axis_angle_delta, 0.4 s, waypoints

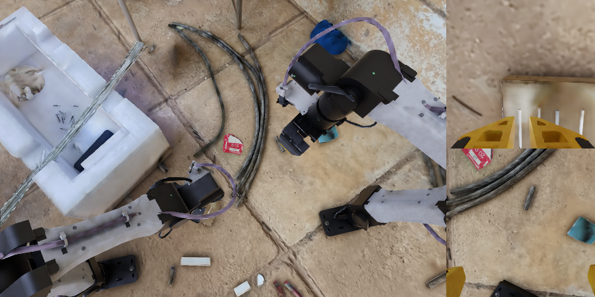R 210 -223 211, 14 9 -99, 53 -85 0, 94. L 143 81 41, 28 -5 -96, -61 -78 -14, 10. Camera -3 -1 796, 33 -4 -94, -21 -98 -3

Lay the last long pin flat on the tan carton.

right position: 0.0 0.0 0.0; gripper: 9.4
left position: 0.4 -0.9 7.0; rotation: -0.93 -0.36 0.00 13.3; gripper: 5.1
